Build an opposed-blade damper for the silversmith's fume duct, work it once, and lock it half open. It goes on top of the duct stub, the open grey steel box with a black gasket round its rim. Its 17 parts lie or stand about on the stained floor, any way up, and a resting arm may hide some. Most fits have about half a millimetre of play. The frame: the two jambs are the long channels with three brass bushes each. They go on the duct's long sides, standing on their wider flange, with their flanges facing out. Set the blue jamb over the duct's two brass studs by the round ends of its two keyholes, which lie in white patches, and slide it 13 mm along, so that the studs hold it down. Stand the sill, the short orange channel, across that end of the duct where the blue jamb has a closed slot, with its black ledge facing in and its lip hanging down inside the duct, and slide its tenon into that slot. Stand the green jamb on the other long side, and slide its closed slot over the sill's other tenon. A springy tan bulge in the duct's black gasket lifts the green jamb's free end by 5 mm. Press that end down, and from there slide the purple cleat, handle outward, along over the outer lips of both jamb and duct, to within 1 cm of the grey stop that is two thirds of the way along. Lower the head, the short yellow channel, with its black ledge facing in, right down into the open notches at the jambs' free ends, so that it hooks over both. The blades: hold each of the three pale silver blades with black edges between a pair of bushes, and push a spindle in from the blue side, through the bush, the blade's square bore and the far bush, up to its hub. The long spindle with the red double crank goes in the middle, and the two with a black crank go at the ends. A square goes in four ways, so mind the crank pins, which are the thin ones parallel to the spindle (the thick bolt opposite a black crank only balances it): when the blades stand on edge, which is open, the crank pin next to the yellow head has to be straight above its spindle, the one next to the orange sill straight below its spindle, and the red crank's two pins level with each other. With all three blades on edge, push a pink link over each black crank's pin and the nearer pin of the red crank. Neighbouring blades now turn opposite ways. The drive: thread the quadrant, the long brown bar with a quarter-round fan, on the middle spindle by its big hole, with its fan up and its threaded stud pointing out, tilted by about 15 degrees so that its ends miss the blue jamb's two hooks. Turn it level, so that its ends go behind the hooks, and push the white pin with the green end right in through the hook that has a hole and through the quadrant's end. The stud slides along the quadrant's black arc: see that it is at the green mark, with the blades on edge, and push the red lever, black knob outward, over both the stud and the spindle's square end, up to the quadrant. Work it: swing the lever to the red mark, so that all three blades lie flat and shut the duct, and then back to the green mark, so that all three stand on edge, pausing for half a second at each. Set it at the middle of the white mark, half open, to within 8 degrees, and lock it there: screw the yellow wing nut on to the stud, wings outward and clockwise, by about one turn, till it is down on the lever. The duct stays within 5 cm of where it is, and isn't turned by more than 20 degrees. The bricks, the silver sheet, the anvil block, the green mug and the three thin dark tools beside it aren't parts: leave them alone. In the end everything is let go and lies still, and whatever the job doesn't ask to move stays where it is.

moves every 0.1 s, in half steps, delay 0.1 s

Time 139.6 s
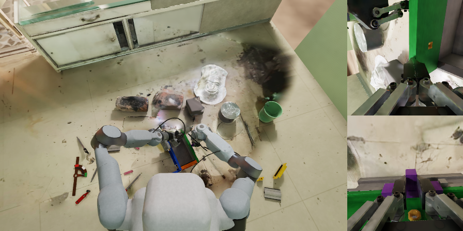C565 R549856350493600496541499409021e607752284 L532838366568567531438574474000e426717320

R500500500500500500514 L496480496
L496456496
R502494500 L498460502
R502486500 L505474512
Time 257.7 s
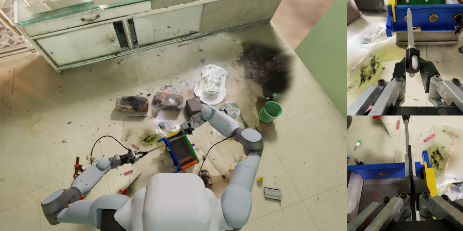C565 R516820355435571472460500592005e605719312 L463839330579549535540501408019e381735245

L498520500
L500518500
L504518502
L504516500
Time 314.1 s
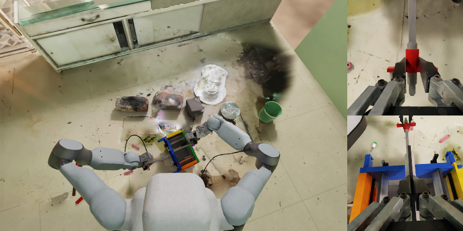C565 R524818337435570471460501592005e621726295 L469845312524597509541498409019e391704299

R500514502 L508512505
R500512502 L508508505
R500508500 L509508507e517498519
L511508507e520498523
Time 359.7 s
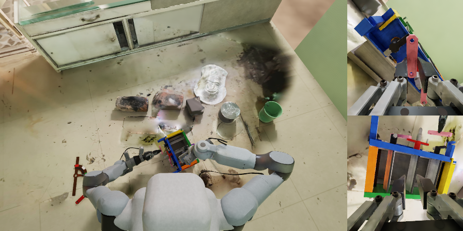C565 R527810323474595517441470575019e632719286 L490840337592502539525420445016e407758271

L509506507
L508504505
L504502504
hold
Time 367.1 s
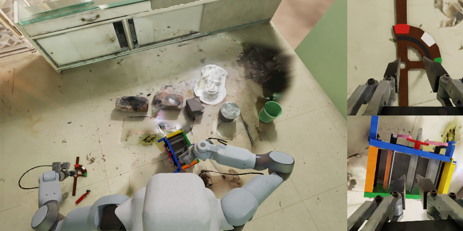C565 R527810323474595517441470575019e632719286 L330861303499597526600499507035e380731232

L490496497
L496498500
hold
hold
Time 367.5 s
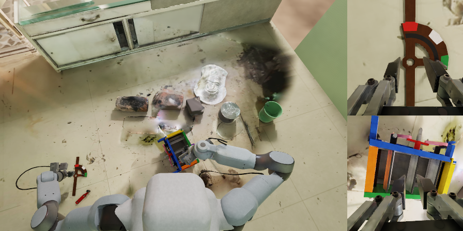C565 R527810323474595517441470575019e632719286 L329861302498597525600500507035e380731232

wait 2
L500504502
L500510502
L502516502
L502518500
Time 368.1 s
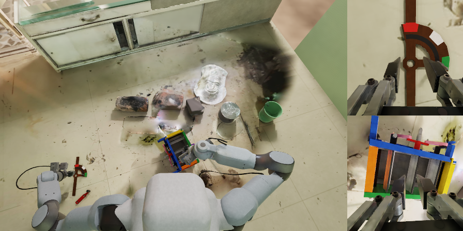C565 R527810323474595517441470575019e632719286 L329862303498597525600500507035e380732233

L500514502
L500512502
L500514502
L502516502
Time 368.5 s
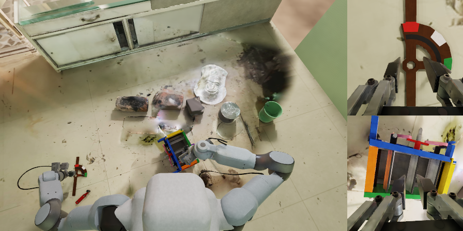C565 R527810323474595517441470575019e632719286 L329865303498597526600500507035e381735235

L502516502
L500514502
L500514502
L500516502
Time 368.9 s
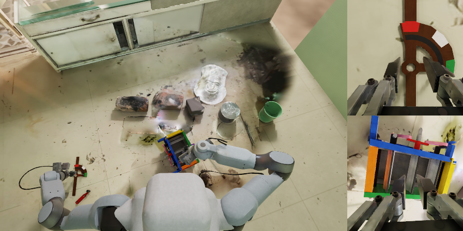C565 R527810323474595517441470575019e632719286 L329868303498597525600500507035e383737237

L500516504
L498516504
L498510502
L500510502
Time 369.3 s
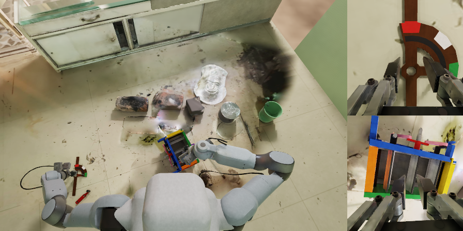C565 R527810323474595517441470575019e632719286 L329871304498597526600500507035e384740240

L500512502
L502516504
L498514502
L498508500
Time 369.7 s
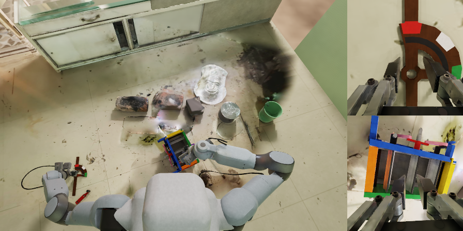C565 R527810323474595517441470575019e632719286 L329873305498597526600500507035e385742242

hold
hold
hold
L502500502500500502472
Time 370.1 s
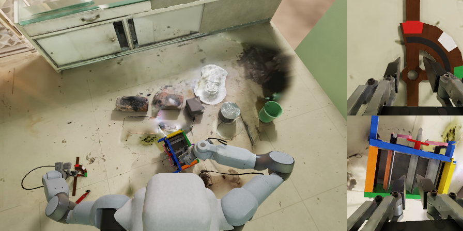C565 R527810323474595517441470575019e632719286 L329873305498597526600500507035e386742243

L502500502500500502472
L502500500500500500481
L498500500500500500489
L498500500500500500489
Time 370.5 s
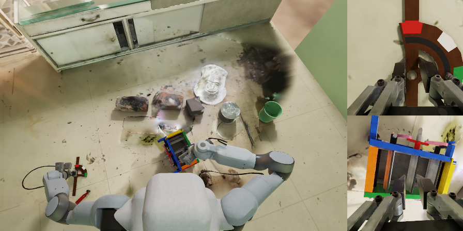C565 R527810323474595517441470575019e632719286 L329873305498597525600500507020e386742243

L500500502500500500488
hold
hold
hold
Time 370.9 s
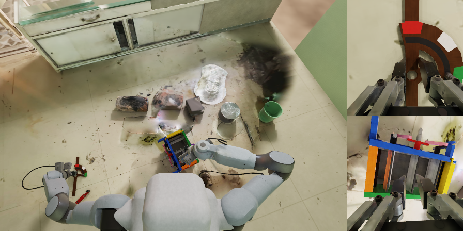C565 R527810323474595517441470575019e632719286 L329873305498597525600500507020e385741242

hold
L500490500
L500480500
L496458500
L496444502
L498434502
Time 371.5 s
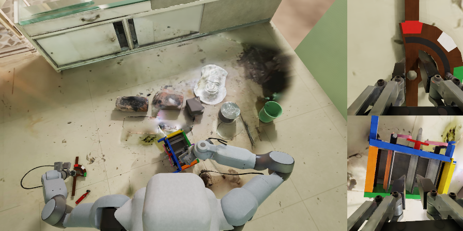C565 R527810323474595517441470575019e632719286 L329867304498597525600500508020e382737238

L500432502
L500458502
L500486502
hold
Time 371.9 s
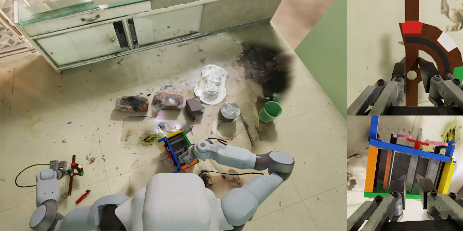C565 R527810323474595517441470575019e632719286 L329858305498597525600500507020e379730232

hold
hold
L528498504504498494490
L559496507507498485490
L573494510509500481490
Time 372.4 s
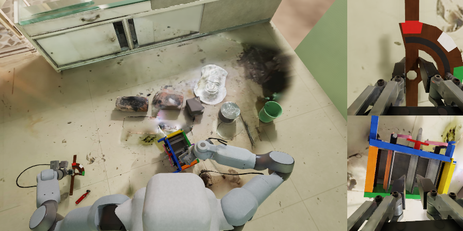C565 R527810323474595517441470575019e632719286 L334858306502596528600496508020e379729231

L573492510509500481490
L573492512507500481490
L575492512507502481490
L575492514509500481490e497490490
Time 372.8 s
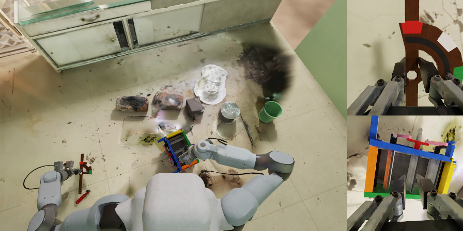C565 R527810323474595517441470575019e632719286 L349857308515594532598482507020e379728227

L573492512508500479490e497490492
L571494509507502481490
L569492511507500481490
L575492512509500481490
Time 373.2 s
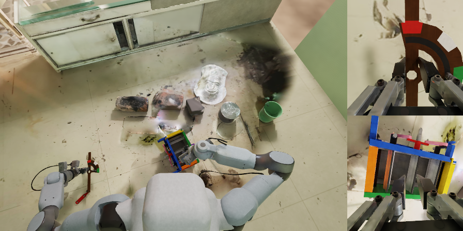C565 R527810323474595517441470575019e632719286 L363855310527589537595468507020e379728225

L573492512509500481490
L573490512509500481490
L573490512509500481490e504502494
L573490514509500481490e504504496
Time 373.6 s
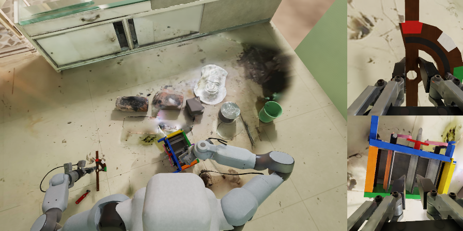C565 R527810323474595517441470575019e632719286 L377854312538582543590456505020e381730222

L575492510507500481490
L575492510508500479490
L575492510508500479490
L571492513509500481490
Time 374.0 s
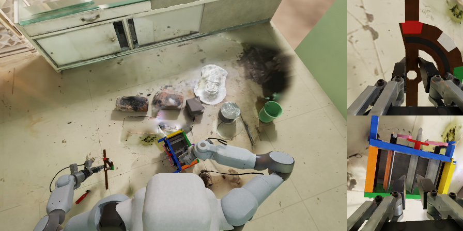C565 R527810323474595517441470575019e632719286 L392853313548574546583444503020e383733221

L573488516509500481490
L575488516508500479490
L575490514508500479490
L573490514509498481490
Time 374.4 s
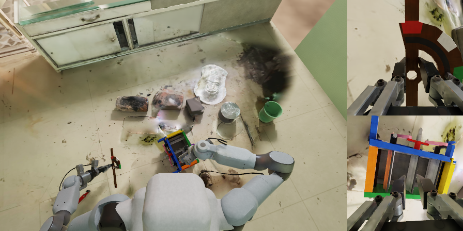C565 R527810323474595517441470575019e632719286 L406851316558564550575434499020e386737219

L571490515509498481490
L573488514508500479490e514522503
L573488514508500479490e516524505
L571490513509500481490
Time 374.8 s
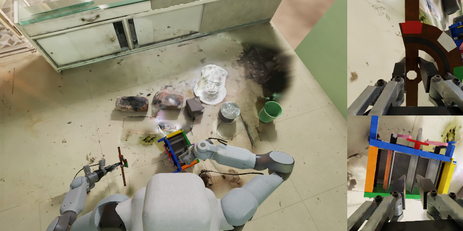C565 R527810323474595517441470575019e632719286 L421849318565553554565424496020e390743219

L573492512509498481490
L571490513509498481490
L571490513508500479490
L569490515508500479490
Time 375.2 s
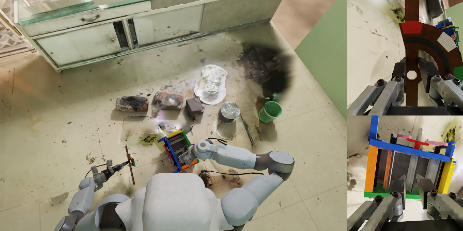C565 R527810323474595517441470575019e632719286 L435847320571541557554416492020e395749219

L567492515507500481490
L569490513507500481490
L571490513509498481490
L571492513509498481490
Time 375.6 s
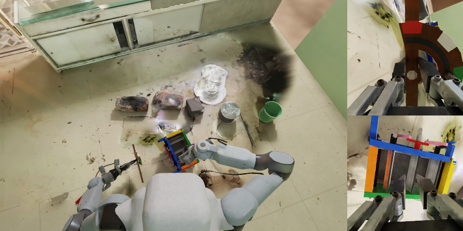C565 R527810323474595517441470575019e632719286 L449846323575528559543411488020e402755220

L571492511509500481490
L569490513509500481490
L569490513507500481490
L567492511507500481490
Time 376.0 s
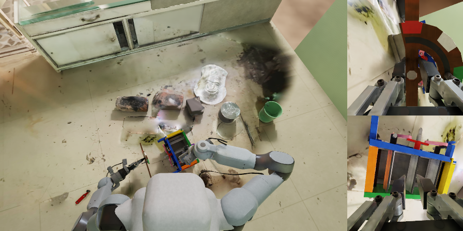C565 R527810323474595517441470575019e632719286 L463844324578515560531406484020e409762223

L563492511509498483490
L557494510507498485490
L553494508505500486490
L543494509505500488490
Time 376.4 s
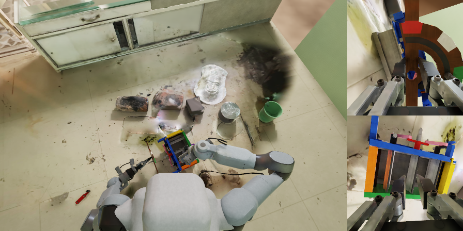C565 R527810323474595517441470575019e632719286 L475843326579504561521404479020e417767226

L539496507505500490490
L535498505503500492490
L531496506503500492490
L518496505504500494490
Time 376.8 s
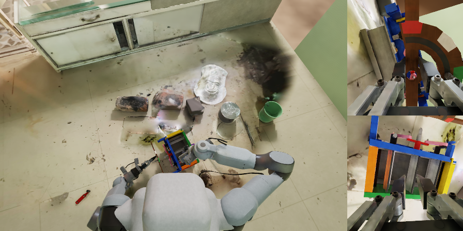C565 R527810323474595517441470575019e632719286 L482842327579497562514404477020e422770229

L516498505
L516500505502500496490
L516498505
L514500505
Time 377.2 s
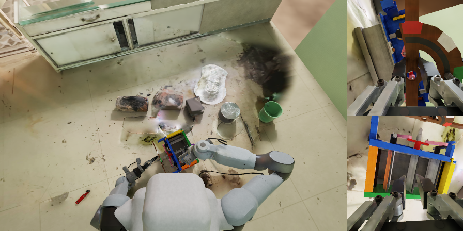C565 R527810323474595517441470575019e632719286 L485842328579494562512404476020e424772231

L512500505
L512500503
L510502505
L510504505e501504518
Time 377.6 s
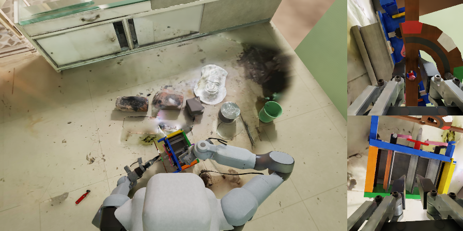C565 R527810323474595517441470575019e632719286 L487843328579494562512404476020e426772232

L508502505
L504502502
hold
hold
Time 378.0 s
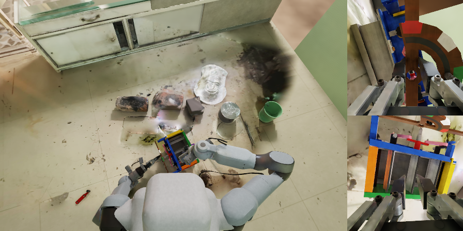C565 R527810323474595517441470575019e632719286 L488843329579494562512404476020e426773233

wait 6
L504498502
L510498503502498498490
L515498507
L519500507
L517500507
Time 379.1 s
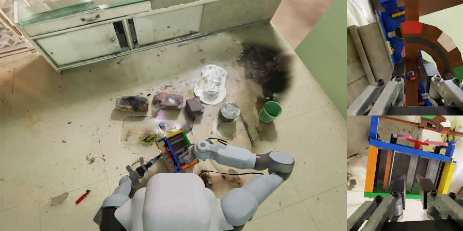C565 R527810323474595517441470575019e632719286 L490843330578493562511404475020e427773234

L519502507
L518500505
L519500507
L518500505
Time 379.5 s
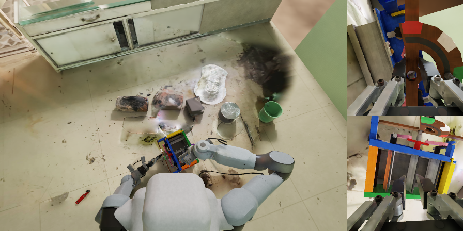C565 R527810323474595517441470575019e632719286 L492843331578493562511404475020e428774234

L521500506e498500506
L514500503e494498504
L506500500
hold
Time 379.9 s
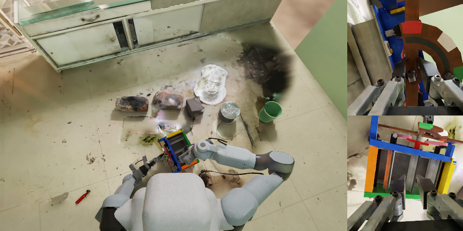C565 R527810323474595517441470575019e632719286 L495843332578493562511404475020e428774235

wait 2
L502500502496500498490
L502502502490500497490
L502502500490500497490
L500502500490500497490
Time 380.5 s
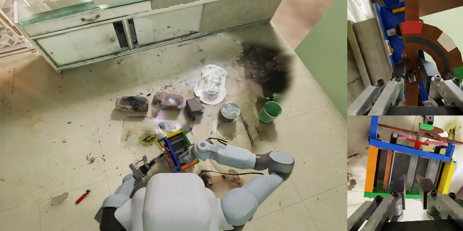C565 R527810323474595517441470575019e632719286 L495843332578495563510403480020e428773234

L498502500490500495490
L498502500490500495490
L500502500490500495490
L500502500490500495490
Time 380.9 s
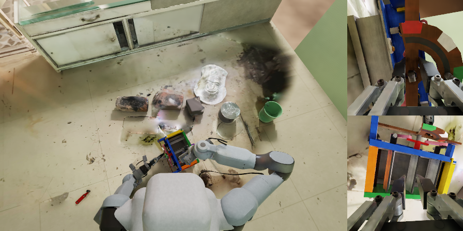C565 R527810323474595517441470575019e632719286 L495844332578497563506401487020e427773233

L500502500490500495490
L498502500490500495490
L500502500490500495490
L500502500490500495490
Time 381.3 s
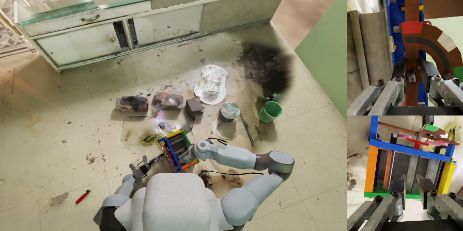C565 R527810323474595517441470575019e632719286 L495845332578499563503400494020e427773232

L500502500490500497490
L500502500490500497490
L500500500494500496490
hold
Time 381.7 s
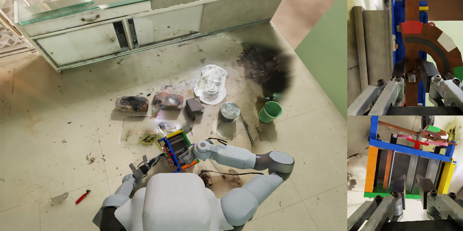C565 R527810323474595517441470575019e632719286 L495845333578501563501400500020e426773231

hold
hold
L500500500500500500514
L500500500500500500514
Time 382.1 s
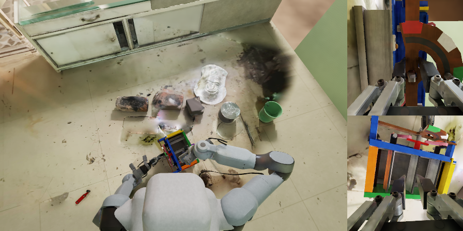C565 R527810323474595517441470575019e632719286 L495845333578501563501400500021e426773231

L500500500500500500512
hold
L494500494
L487500491
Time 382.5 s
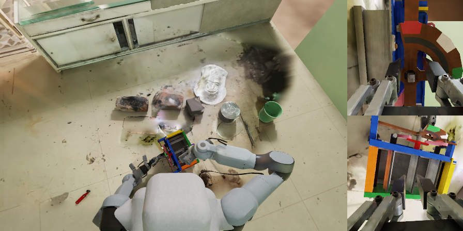C565 R527810323474595517441470575019e632719286 L495845333578500563500400500033e426772231

L472502478
L459502469
L445504466
L437500467
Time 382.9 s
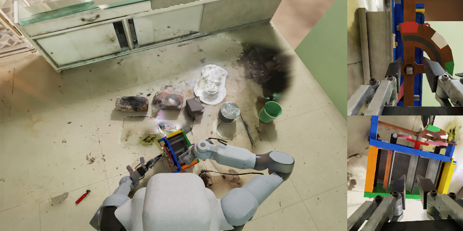C565 R527810323474595517441470575019e632719286 L487844328578500563500400500033e422770227

L452458478
L473418484
L495390486508506503500e430442445
L505388482515512507500e427440466
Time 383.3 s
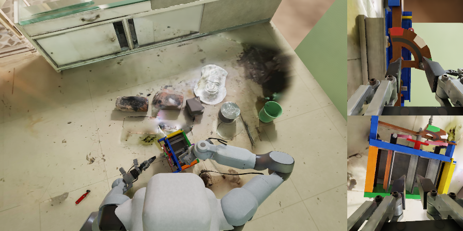C565 R527810323474595517441470575019e632719286 L480832325578501563502400499033e412763221

L506434469519520513500
L503476462523526514500
L495514460525526516500
L489530465525526518500
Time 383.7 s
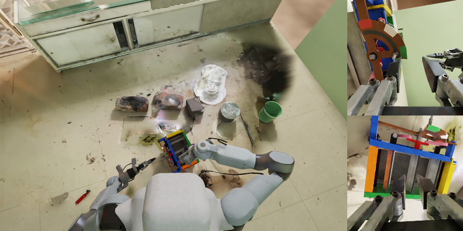C565 R527810323474595517441470575019e632719286 L480823318587499549509402481033e403757221

L491538463523526518500
L489536465523524518500
L489536463523524518500
L489536463525526518500
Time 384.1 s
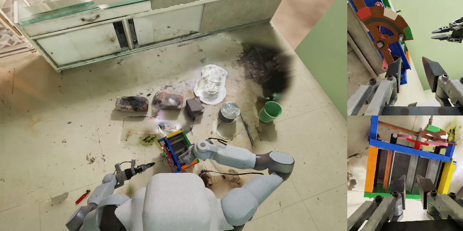C565 R527810323474595517441470575019e632719286 L479830310594503533516409462033e401758229

L487534465525526518500
L489534465523524518500
L489534463523524518500
L491532463525526518500e483488535
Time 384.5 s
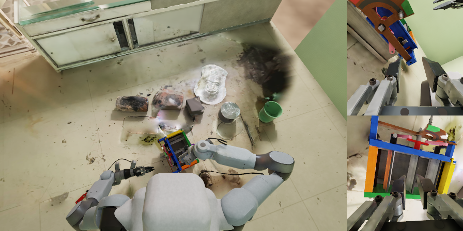C565 R527810323474595517441470575019e632719286 L478836302598510516518420443033e400757235

L489532463525526518500e481486536
L489534461525526518500
L491534461525526516500
L489534465525526518500
